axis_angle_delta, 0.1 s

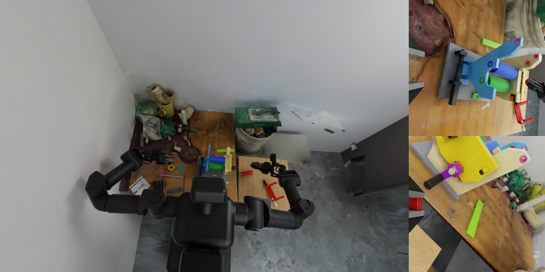R 395 -346 115, 32 83 -46, 76 -51 -41, 16. L 339 251 221, 15 -76 -63, -98 -20 0, 30. Camera -85 14 1424, 47 2 -88, 9 -100 2

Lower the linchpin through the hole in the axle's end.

right position: -0.1 2.6 0.8; rotation: 0.10 -0.69 0.72 9.1; gripper: 0.0
left position: 0.0 0.0 0.0; rotation: -0.57 -0.80 -0.17 0.1; gripper: 3.0
